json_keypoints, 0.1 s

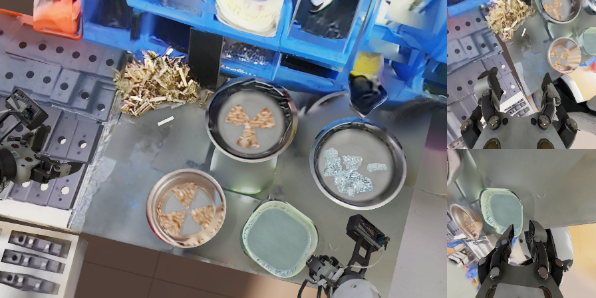R 303 -136 74, 39 25 -89, -31 -87 -38, 29. L 372 381 187, 55 -40 -73, -45 -88 15, 82. Camera 191 26 1021, 30 7 -95, 24 -97 0
{"right": {"points": [256.7, -166.1, 180.6, 311.1, -115.0, 83.4, 295.6, -158.0, 64.7]}, "left": {"points": [306.5, 429.3, 274.8, 349.2, 336.2, 194.3, 394.8, 425.6, 179.0]}}

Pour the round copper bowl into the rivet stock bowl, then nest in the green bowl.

{"right": {"points": [254.8, -184.9, 208.0, 310.4, -133.7, 111.5, 295.0, -177.7, 92.4]}, "left": {"points": [321.9, 407.5, 267.5, 357.7, 317.2, 184.4, 398.7, 392.9, 166.4]}}
